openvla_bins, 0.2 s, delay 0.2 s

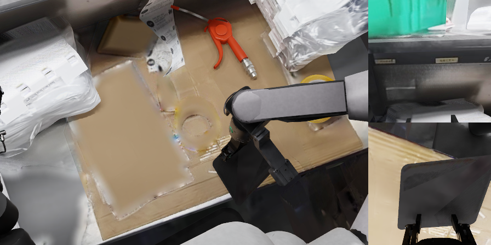R 125 62 1072, 0 31 95, -78 60 -20, 51. L -404 -57 850, -34 -77 54, 94 -33 13, 70. Camera 1052, 0 -31 -95

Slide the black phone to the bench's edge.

131 129 127 128 131 138 178 128 128 128 128 128 128 255
